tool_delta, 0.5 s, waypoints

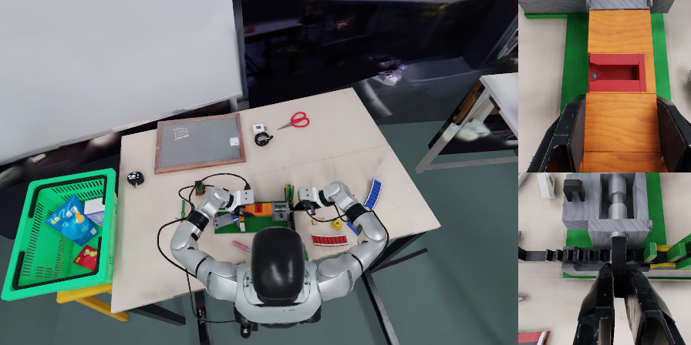R 116 1019 450, -71 70 -4, -3 3 100, 10. L -48 1022 447, 70 71 1, 2 0 -100, 44. Camera 1095, -2 86 51, 100 2 0

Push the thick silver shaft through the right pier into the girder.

R500500500500500500515 L500500501500501500515
